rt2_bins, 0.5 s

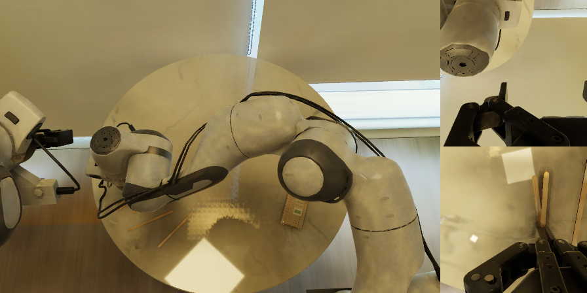R 362 255 17, -1 -1 -100, -84 -55 1, 4. L 354 365 411, 52 0 -85, -1 100 0, 87. Camera -10 29 1117, 42 -2 -91, -4 -100 0

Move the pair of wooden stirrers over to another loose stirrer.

0 128 128 128 128 128 128 254 128 128 128 128 128 128 0
